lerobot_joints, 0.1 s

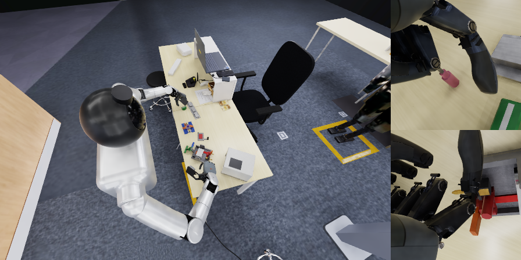R joints -42 -34 67 -82 30 26 -29, 322 -159 71, -31 13 -94, 40 92 0, 38, tips 22 90 51, 6 152 133, -22 87 78, -43 102 82, -63 120 75. L joints -14 38 -3 -75 -23 -41 15, 390 481 70, -17 -23 -96, -92 -31 24, 62, tips 20 -57 57, 17 -157 142, -18 -101 59, -38 -117 63, -56 -130 67. Camera 177 -462 1081, 19 52 -83, 94 -34 0
{"right_j1.pos": -42.2, "right_j2.pos": -33.9, "right_j3.pos": 67.4, "right_j4.pos": -82.3, "right_j5.pos": 30.2, "right_j6.pos": 25.8, "right_j7.pos": -28.8, "right_grip.pos": 37, "right_thumb_x.pos": 21.8, "right_thumb_y.pos": 89.6, "right_thumb_z.pos": 50.5, "right_index_x.pos": 6.5, "right_index_y.pos": 151.8, "right_index_z.pos": 132.5, "right_middle_x.pos": -22.4, "right_middle_y.pos": 86.5, "right_middle_z.pos": 78.2, "right_ring_x.pos": -43.2, "right_ring_y.pos": 102.2, "right_ring_z.pos": 81.5, "right_little_x.pos": -62.8, "right_little_y.pos": 119.5, "right_little_z.pos": 75.4, "left_j1.pos": -13.8, "left_j2.pos": 38.3, "left_j3.pos": -3.5, "left_j4.pos": -75.0, "left_j5.pos": -23.2, "left_j6.pos": -41.0, "left_j7.pos": 15.1, "left_grip.pos": 61, "left_thumb_x.pos": 19.6, "left_thumb_y.pos": -57.4, "left_thumb_z.pos": 56.6, "left_index_x.pos": 16.7, "left_index_y.pos": -156.9, "left_index_z.pos": 141.5, "left_middle_x.pos": -18.1, "left_middle_y.pos": -101.5, "left_middle_z.pos": 58.8, "left_ring_x.pos": -37.5, "left_ring_y.pos": -117.3, "left_ring_z.pos": 63.5, "left_little_x.pos": -55.6, "left_little_y.pos": -129.6, "left_little_z.pos": 67.2}

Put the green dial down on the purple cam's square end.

{"right_j1.pos": -42.2, "right_j2.pos": -33.9, "right_j3.pos": 67.4, "right_j4.pos": -82.3, "right_j5.pos": 30.2, "right_j6.pos": 25.8, "right_j7.pos": -28.8, "right_grip.pos": 39, "right_thumb_x.pos": 21.8, "right_thumb_y.pos": 90.0, "right_thumb_z.pos": 50.3, "right_index_x.pos": 6.5, "right_index_y.pos": 151.6, "right_index_z.pos": 132.5, "right_middle_x.pos": -22.4, "right_middle_y.pos": 86.5, "right_middle_z.pos": 78.1, "right_ring_x.pos": -43.2, "right_ring_y.pos": 102.2, "right_ring_z.pos": 81.5, "right_little_x.pos": -62.8, "right_little_y.pos": 119.5, "right_little_z.pos": 75.3, "left_j1.pos": -12.8, "left_j2.pos": 38.6, "left_j3.pos": -6.1, "left_j4.pos": -75.6, "left_j5.pos": -27.5, "left_j6.pos": -36.3, "left_j7.pos": 12.2, "left_grip.pos": 68, "left_thumb_x.pos": 19.7, "left_thumb_y.pos": -57.5, "left_thumb_z.pos": 57.4, "left_index_x.pos": 16.6, "left_index_y.pos": -156.6, "left_index_z.pos": 141.5, "left_middle_x.pos": -18.1, "left_middle_y.pos": -101.5, "left_middle_z.pos": 58.8, "left_ring_x.pos": -37.5, "left_ring_y.pos": -117.3, "left_ring_z.pos": 63.5, "left_little_x.pos": -55.6, "left_little_y.pos": -129.6, "left_little_z.pos": 67.2}
